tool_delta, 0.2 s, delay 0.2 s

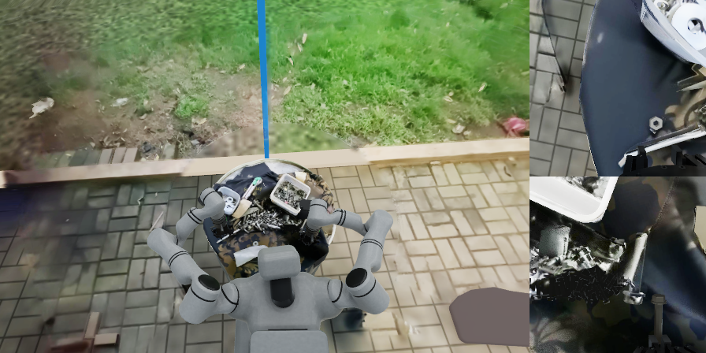R 170 1187 444, 0 100 1, 99 0 -14, 8. L -195 1168 475, 0 100 0, 96 0 29, 34. Camera 1204, -1 83 56, 100 2 0

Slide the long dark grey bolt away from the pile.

R498500501500500500512 L500500500500500500499
